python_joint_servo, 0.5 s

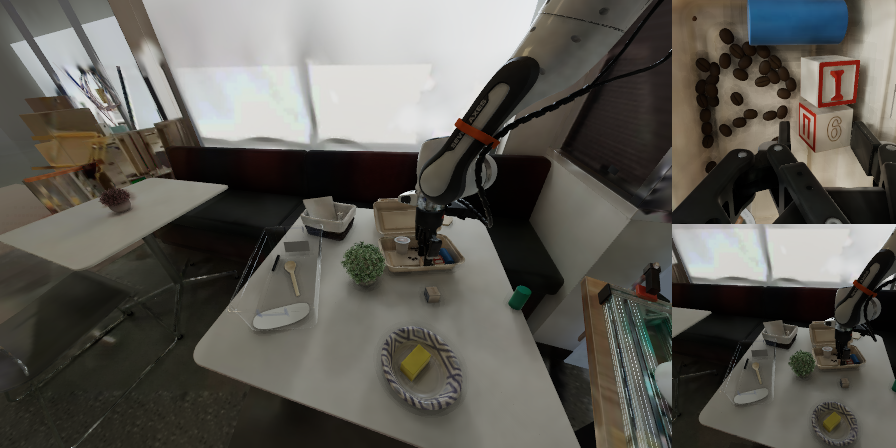R joints -31 34 11 -128 -2 153 -60, 469 -142 38, -11 14 -98, -63 75 18, 48. Camera 334 401 518, 56 -62 -56, -77 -63 -7
arm.servo_j([-0.544, 0.594, 0.198, -2.234, -0.035, 2.667, -1.042])
arm.gripper.move(0.048)

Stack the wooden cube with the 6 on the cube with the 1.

arm.servo_j([-0.420, 0.574, 0.093, -2.322, -0.092, 2.865, -0.960])
arm.gripper.move(0.049)
